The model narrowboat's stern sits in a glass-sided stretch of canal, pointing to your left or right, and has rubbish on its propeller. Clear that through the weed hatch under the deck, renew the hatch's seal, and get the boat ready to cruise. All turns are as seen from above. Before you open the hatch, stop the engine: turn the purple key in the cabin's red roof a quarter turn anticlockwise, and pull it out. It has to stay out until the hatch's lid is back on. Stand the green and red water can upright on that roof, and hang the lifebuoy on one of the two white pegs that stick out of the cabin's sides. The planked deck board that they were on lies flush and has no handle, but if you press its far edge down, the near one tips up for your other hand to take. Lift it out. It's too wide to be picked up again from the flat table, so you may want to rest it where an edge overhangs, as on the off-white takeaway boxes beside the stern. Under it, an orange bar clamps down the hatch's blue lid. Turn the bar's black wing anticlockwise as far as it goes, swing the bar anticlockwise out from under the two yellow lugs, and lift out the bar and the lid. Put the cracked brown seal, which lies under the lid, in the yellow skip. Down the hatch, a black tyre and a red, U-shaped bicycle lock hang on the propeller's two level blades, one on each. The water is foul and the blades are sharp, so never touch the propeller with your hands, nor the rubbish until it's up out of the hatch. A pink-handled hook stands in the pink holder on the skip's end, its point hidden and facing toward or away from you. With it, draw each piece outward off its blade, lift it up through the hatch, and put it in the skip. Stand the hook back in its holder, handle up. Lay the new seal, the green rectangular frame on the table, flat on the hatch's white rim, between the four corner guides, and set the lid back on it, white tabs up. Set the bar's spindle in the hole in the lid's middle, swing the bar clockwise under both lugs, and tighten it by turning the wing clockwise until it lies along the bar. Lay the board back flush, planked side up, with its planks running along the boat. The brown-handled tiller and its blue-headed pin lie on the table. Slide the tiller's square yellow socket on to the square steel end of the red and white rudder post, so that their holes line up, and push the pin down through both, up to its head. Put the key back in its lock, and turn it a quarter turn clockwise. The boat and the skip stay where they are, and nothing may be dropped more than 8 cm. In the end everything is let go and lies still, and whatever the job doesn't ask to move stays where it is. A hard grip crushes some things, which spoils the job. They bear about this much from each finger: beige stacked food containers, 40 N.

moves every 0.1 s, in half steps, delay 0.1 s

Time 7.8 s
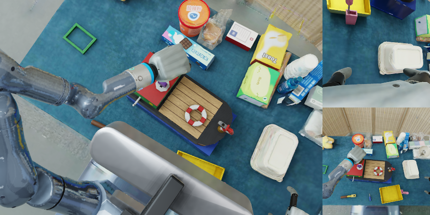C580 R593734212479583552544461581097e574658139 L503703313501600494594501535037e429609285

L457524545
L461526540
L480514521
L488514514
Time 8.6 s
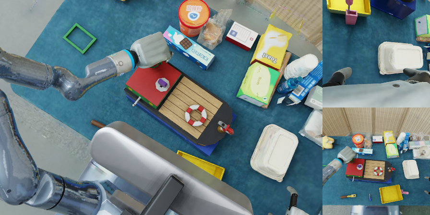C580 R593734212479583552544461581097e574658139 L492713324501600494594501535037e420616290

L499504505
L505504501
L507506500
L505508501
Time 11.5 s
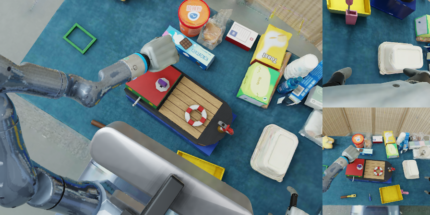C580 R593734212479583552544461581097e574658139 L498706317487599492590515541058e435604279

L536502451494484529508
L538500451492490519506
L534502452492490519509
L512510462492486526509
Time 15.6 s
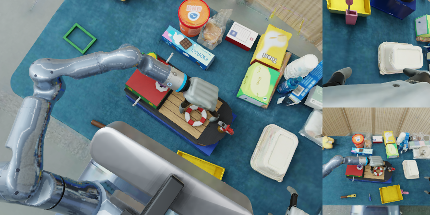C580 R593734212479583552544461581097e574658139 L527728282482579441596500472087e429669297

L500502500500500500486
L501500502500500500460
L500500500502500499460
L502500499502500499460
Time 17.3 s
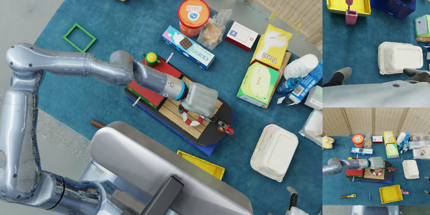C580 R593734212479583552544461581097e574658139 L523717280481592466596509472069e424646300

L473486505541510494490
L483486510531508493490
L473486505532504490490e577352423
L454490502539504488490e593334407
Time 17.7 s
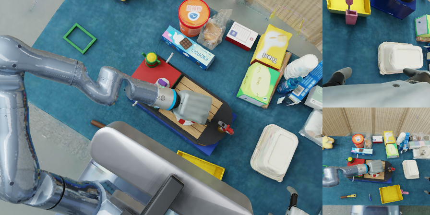C580 R593734212479583552544461581097e574658139 L517716280482597482595512471069e423632298

L436482501548514483490e587322403
L427468502552520474490e579322406
L419464497543532467490e551338422
L415462486533542462490e534354433
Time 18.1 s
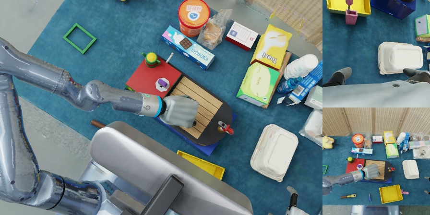C580 R593734212479583552544461581097e574658139 L508716282486599500594514469069e411634296

L410468479530544456490e536376448
L403482482531540455490e553386464
L409490489525520457490e596376484
L431480490519506454490e642362519
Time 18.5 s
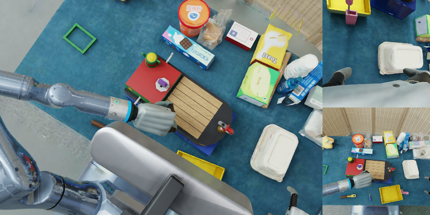C580 R593734212479583552544461581097e574658139 L495714279508598519586503449069e388645289

L439474492522498452490e664364551
L441472498527490449490e667386577
L435470509534480452490e662410594
L429472526541470456490e646444599
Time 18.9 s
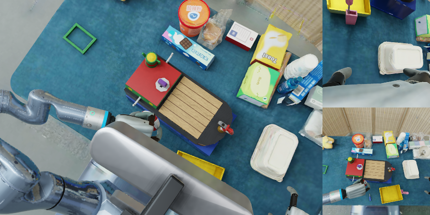C580 R593734212479583552544461581097e574658139 L488713272529592527580492441069e379648283

L413482545549460468490e619474589
L396494560554454481490e581504565
L387518568559458497490e543520537
L390536554555470509490e501530502
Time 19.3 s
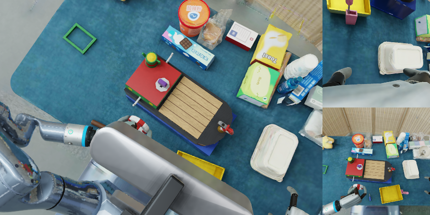C580 R593734212479583552544461581097e574658139 L475710276537573557587494452069e385647287

L446550526525498503490
L496548512510514494490
L513538513509516492490
L511526507506514494490
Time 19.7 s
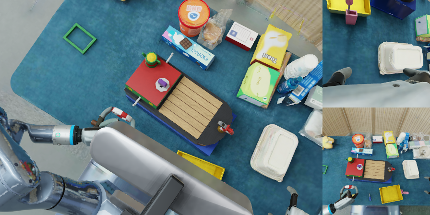C580 R593734212479583552544461581097e574658139 L468721280538565565586501449069e387654289

L513516511504510495490
L515512510502508496490
L515510510502506496490e503512501
L512508509e502510499
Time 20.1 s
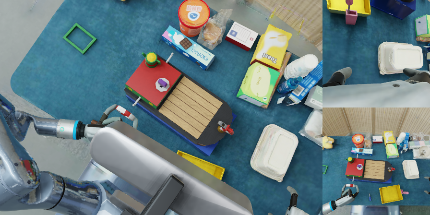C580 R593734212479583552544461581097e574658139 L470724282544563564583500444069e390658290

L509508507502502499490
L509508507502504499490
L510508508
L510506508501504497490
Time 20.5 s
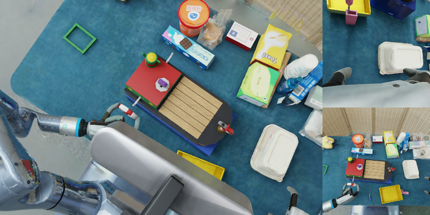C580 R593734212479583552544461581097e574658139 L472726284545562564581501442069e391659291

L506502506
L505498501
L504498500
hold
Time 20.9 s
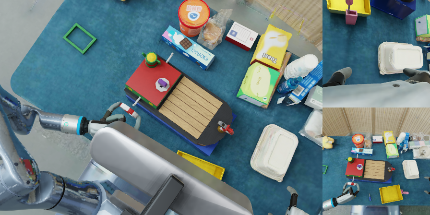C580 R593734212479583552544461581097e574658139 L472727284546562563581500441069e392660291

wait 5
L510500517
L520502530
L517500525
L513504518
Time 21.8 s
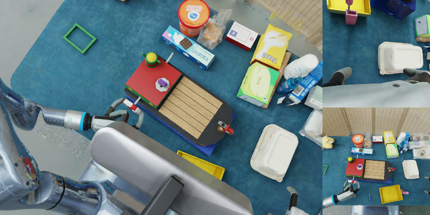C580 R593734212479583552544461581097e574658139 L475727288547562563581500441069e394660292

L511510519
L511510519
L506504510
L503506505
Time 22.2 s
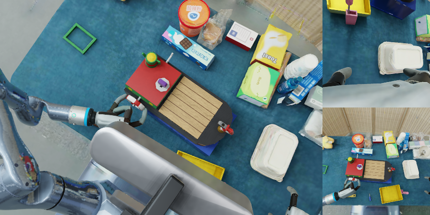C580 R593734212479583552544461581097e574658139 L477728291547562563581500441069e396661293

L501512502
L501514502
L500512500
L500512500e490512492
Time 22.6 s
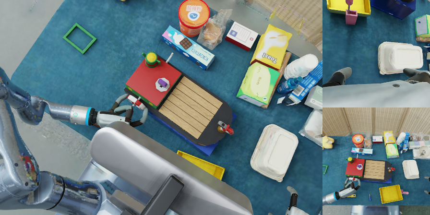C580 R593734212479583552544461581097e574658139 L477731292547562563580500441069e396663293

L498506501e489508493
L498504501
hold
hold
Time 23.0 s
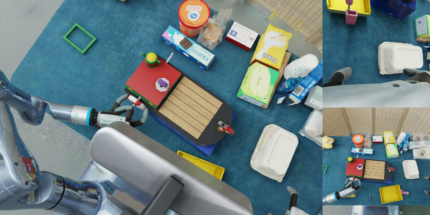C580 R593734212479583552544461581097e574658139 L478732292547562564581500441069e395664292

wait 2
L498500501501500502514
L498500501501500502508
L498498501500500500521
L500500500500500500519
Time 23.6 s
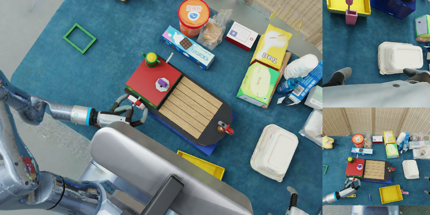C580 R593734212479583552544461581097e574658139 L477732292546562564581500441075e395664292

L500500500500500500510
hold
hold
hold
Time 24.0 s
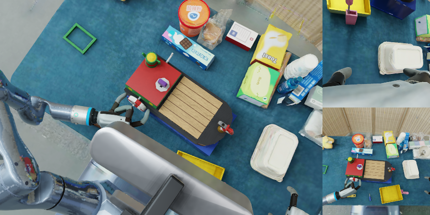C580 R593734212479583552544461581097e574658139 L477732292546562564581500441082e395664292

hold
hold
hold
hold
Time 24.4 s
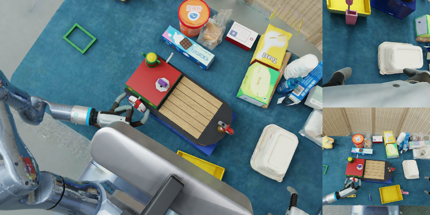C580 R593734212479583552544461581097e574658139 L477732292546562564581500441082e395664292

hold
hold
hold
hold
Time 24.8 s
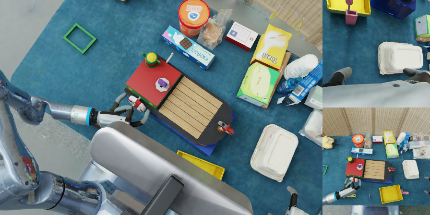C580 R593734212479583552544461581097e574658139 L477732292546562564581500441083e395664292

hold
hold
hold
hold
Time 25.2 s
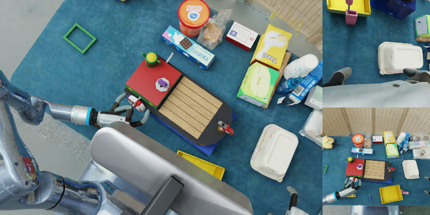C580 R593734212479583552544461581097e574658139 L477732292546562564581500441083e395664292

hold
hold
hold
hold
hold
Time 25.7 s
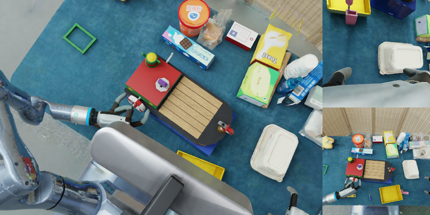C580 R593734212479583552544461581097e574658139 L477732292546562564581500441083e395664292

hold
hold
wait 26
L482482485498498501500
L464462468495496503500
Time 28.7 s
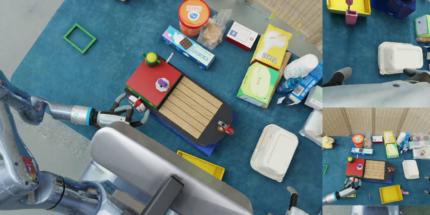C580 R593734212479583552544461581097e574658139 L476730291546562564581500441083e393660292

L443448476485490514496
L435440493477484521500
L434438507476480522492e469372472
L436442510476480522493e482370462
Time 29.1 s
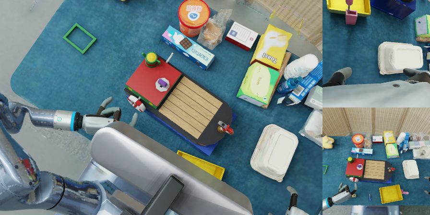C580 R593734212479583552544461581097e574658139 L465718287532576556586501450081e389641288

L443444513476482522491
L447446516476484522494
L457446526475486520492
L465450531473488517494
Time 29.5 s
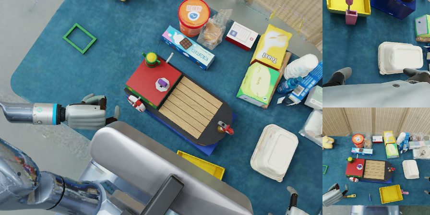C580 R593734212479583552544461581097e574658139 L453708290512591540592505461069e390617280

L477454539473490514492
L481460546473492514494
L493466554472494512493
L500470558470494509495
